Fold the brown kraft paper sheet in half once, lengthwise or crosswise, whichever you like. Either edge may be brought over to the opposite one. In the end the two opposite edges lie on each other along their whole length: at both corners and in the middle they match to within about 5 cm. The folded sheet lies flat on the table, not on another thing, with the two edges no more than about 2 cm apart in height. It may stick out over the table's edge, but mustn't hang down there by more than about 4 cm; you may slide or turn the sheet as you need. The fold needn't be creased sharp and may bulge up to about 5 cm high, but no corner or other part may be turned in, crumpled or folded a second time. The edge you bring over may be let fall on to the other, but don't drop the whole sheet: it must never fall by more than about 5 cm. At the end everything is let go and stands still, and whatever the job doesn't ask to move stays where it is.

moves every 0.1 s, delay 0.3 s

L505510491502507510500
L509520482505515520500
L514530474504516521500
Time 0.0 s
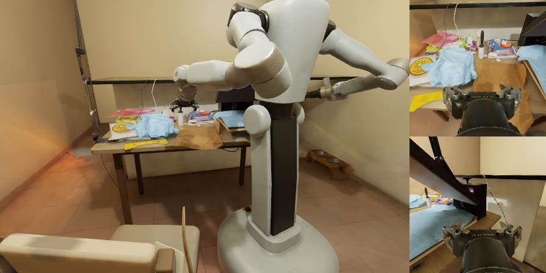C521 R649555593427527563565500576102e695511460 L471560499483562577598500521102e540503368

L512531473504515521500e507477492
L512530476504515521493e499484494
L511531476503516522493
L511530478504516521493
L510530479505515521500
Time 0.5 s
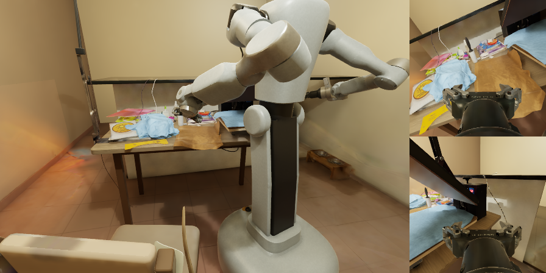C521 R649555593427527563565500576102e695511460 L477570490485546588591541494100e545496366

L509529481505515522500e496516506
L508528483505515522500e457494493
L510528484505516522495
L515531483504518522495e449498499
L515532483504518522494e465511506
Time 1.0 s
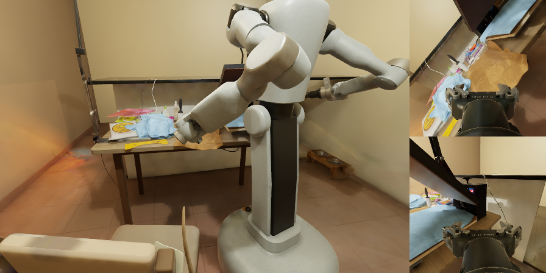C521 R649555593427527563565500576102e695511460 L482582482495533594560576477094e542500367

L510530486505516522500
L509529488505515522500
L508528489504515522500e462509511
L503517493502509512500e469501506
L502507496500503503500
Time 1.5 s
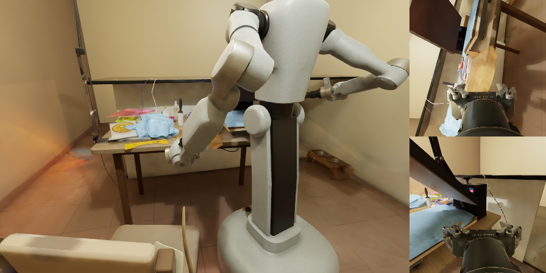C521 R649555593427527563565500576102e695511460 L490596475514525596513595473087e523502368

L501502499
hold
hold
hold
L500500512501500500500
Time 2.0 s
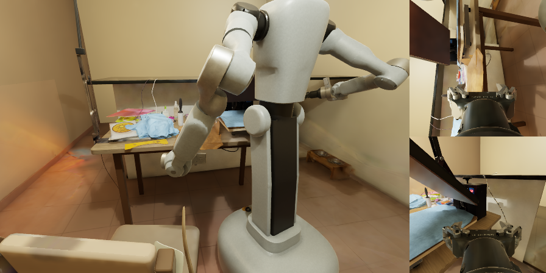C521 R649555593427527563565500576102e695511460 L491600474519525595500597474087e515505371

L500501524503500500500
L500499531504500500494
L500501530503500500494e484510510
L500500524502500499484e481504508
L501500517501501500487
L501500509500501500460
L500499504500500500460
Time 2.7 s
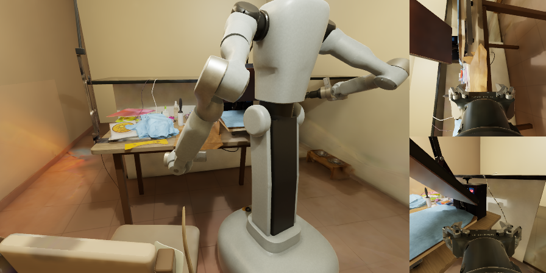C521 R649555593427527563565500576102e695511460 L490601487518521596500598479079e513509374

L500499501500500500460
L500499500500500500460
L500499500500500500469
L500500500500500500484
L499500500500500500491
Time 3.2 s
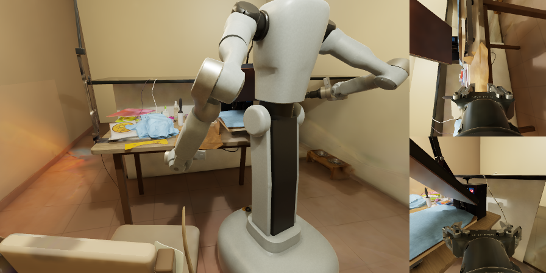C521 R649555593427527563565500576102e695511460 L490601489519521596500598479016e511510375

L499500500500500500491
L499500500500500500491
L499490486492500500491
L499480473483500500491
L503473473482502500491e483429476
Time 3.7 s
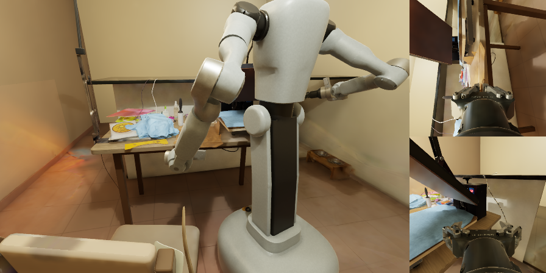C521 R649555593427527563565500576102e695511460 L490601489519521596500598479009e510505373

L505471480483503500491e478430485
L506476481482503500491
L506476481482502500491
L505476482482502500491e498448497
L505477483482502500491e503455498
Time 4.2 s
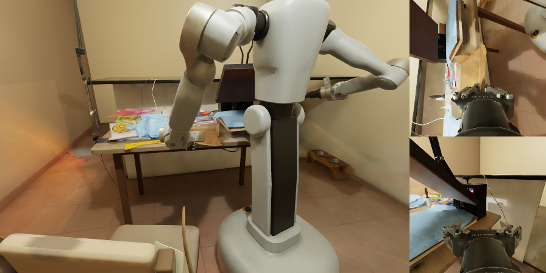C521 R649555593427527563565500576102e695511460 L489592474519552583500585447009e506480366

L505479485482502500491
L503479485482501500491
L504480486482502500491e514483497
L504482485482502500491e514492497
L501482489483501501491
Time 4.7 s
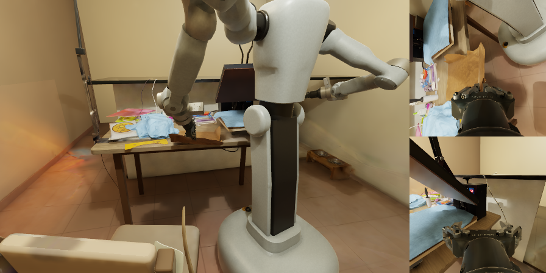C521 R649555593427527563565500576102e695511460 L489583463520578559501560420009e506458364

L501484488482502501491
L503490494490502500491e498502500
L502496501e504506498
hold
hold
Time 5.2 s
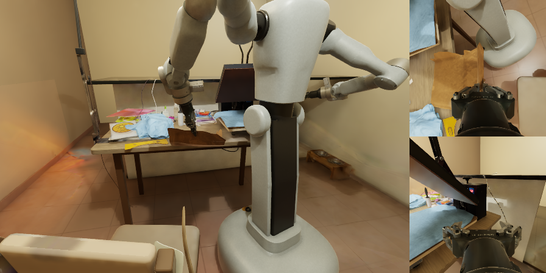C521 R649555593427527563565500576102e695511460 L490575456521592533499534406009e507452365

hold
L501484513493500500491
L501469525486500500491
L502463538486503501491e443525523
L502466539485502501491e433537535
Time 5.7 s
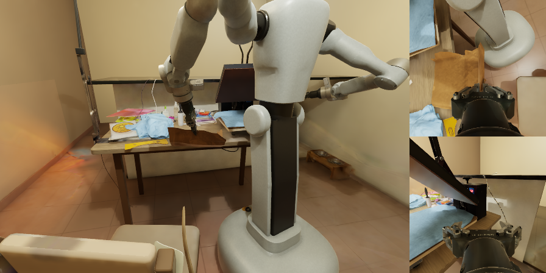C521 R649555593427527563565500576102e695511460 L490573457521594528501529404009e502455368

L500472540488502502491
L499479537490502502491
L498484531491501501491
L497489532490500500491e453512560
L497493535489499500491e455506570
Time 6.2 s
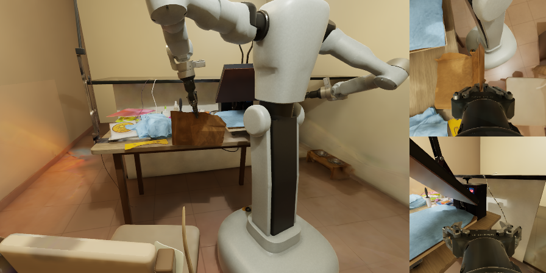C521 R649555593427527563565500576102e695511460 L491558475521598502499503400009e473464386

L496495532490500501491
L497502530490500501491
L498509532489499500491
L496510530490499501491
L495514529490499501491
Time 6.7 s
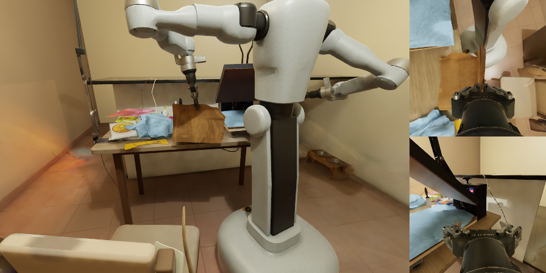C521 R649555593427527563565500576102e695511460 L492555491521596484498484401009e452466419

L497518529489499501491
L497521527489499501491e502487568
L497523526489499501491e507488567
L493525526489499502491
L495525524490499501491
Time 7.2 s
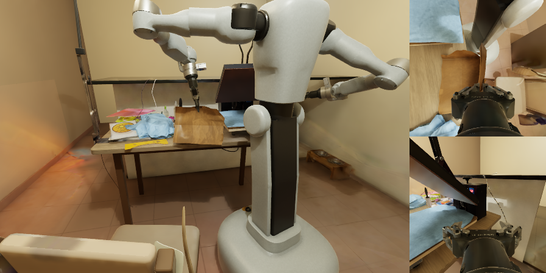C521 R649555593427527563565500576102e695511460 L492562505521591465497465406009e447463453

L496527521489499501514e520504559
L497529521488499501509e527506563
L493526519490499502507
L494520519495498502519
L496516519499499501518e518501528
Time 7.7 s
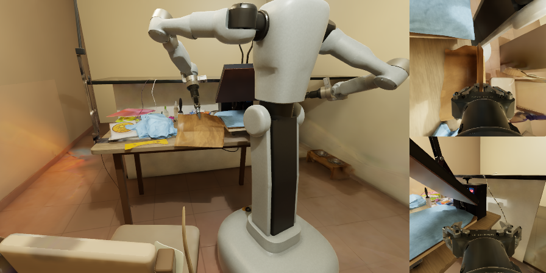C521 R649555593427527563565500576102e695511460 L492575516520582447497446416017e454463483

L498513517500499500513e518496525
L495509513
L496508510500500501510
L499508508500500501509
L500507506500500500507e514493516
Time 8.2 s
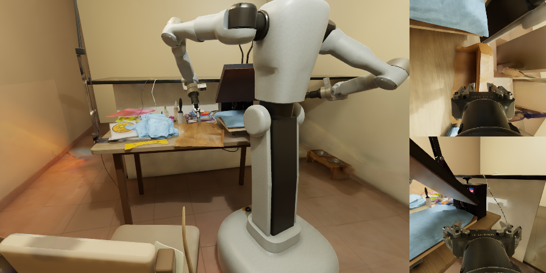C521 R649555593427527563565500576102e695511460 L491582525520580444499443418035e464464500

L500505506e515489517
L495504505
L497505505
L500505505e512495512
L500505504e514493515
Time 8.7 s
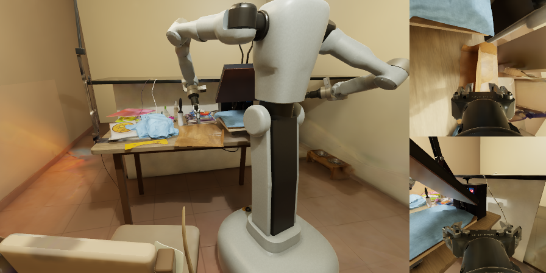C521 R649555593427527563565500576102e695511460 L491585527520580443498442418044e469463506

L496503504
L497501502
hold
hold
hold
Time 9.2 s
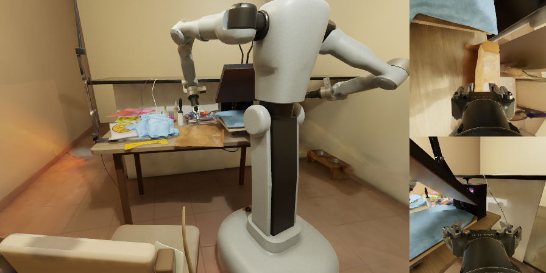C521 R649555593427527563565500576102e695511460 L491587529520580443498442418044e473462510

L500498515502500500510
L501495529504500500510
L497478526509500500517
L492464514513499500512e488450480
L481455499515499500518e478438461
L476457485515501500513
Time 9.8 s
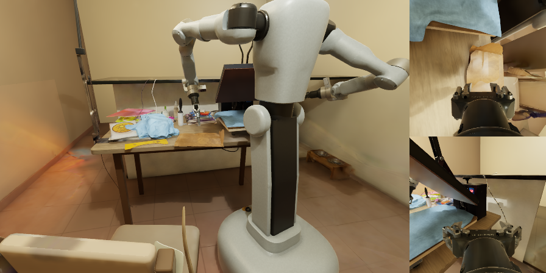C521 R649555593427527563565500576102e695511460 L491584537520584449498448415056e472457507

L471462473515501499513
L471466468515501499507
L485482477508501499500
L502495491
L504500499
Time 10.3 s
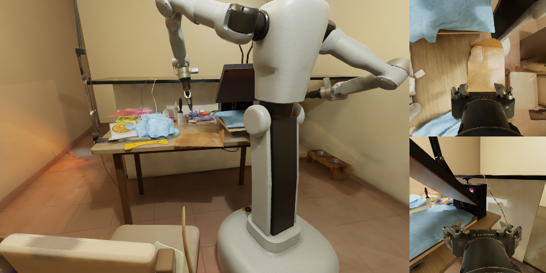C521 R649555593427527563565500576102e695511460 L475562532519595476500476403078e461436486

hold
hold
hold
hold
hold
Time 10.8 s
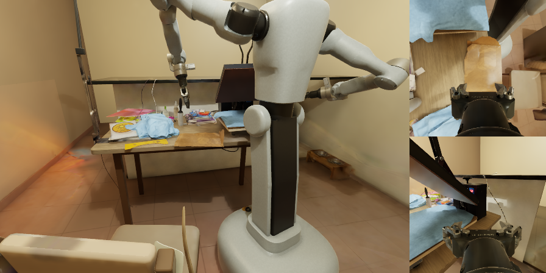C521 R649555593427527563565500576102e695511460 L475561529520595477499477403079e458432476

hold
hold
hold
hold
hold
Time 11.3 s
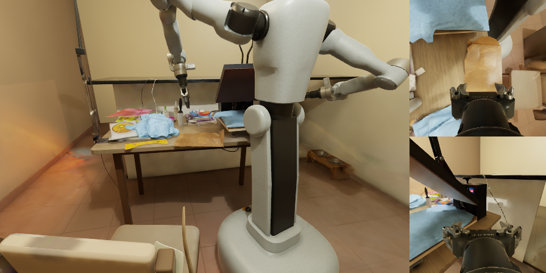C521 R649555593427527563565500576102e695511460 L475561529520595477498477403079e458432477

hold
hold
hold
hold
hold
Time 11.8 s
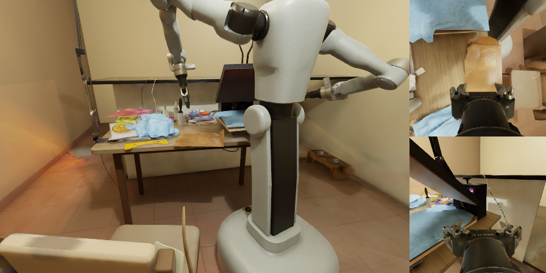C521 R649555593427527563565500576102e695511460 L475561529520595477498477403079e458432477

done
